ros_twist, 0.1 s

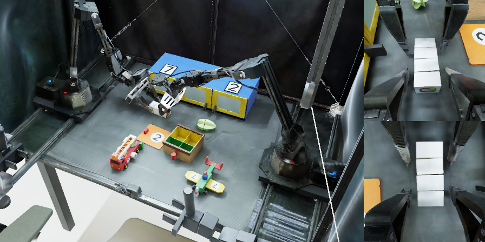R 108 88 31, 5 48 -87, 100 -9 0, 54. L 113 141 32, -9 -87 -48, -99 10 0, 53. Camera -963 -468 1076, 67 30 -68, 41 -91 0

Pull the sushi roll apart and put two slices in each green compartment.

right_twist: {linear: {x: 0.000, y: 0.000, z: 0.000}, angular: {x: 0.00, y: 0.00, z: 0.00}}
right_gripper: {position: 0.054}
left_twist: {linear: {x: 0.005, y: 0.003, z: -0.007}, angular: {x: 0.00, y: 0.00, z: 0.00}}
left_gripper: {position: 0.054}
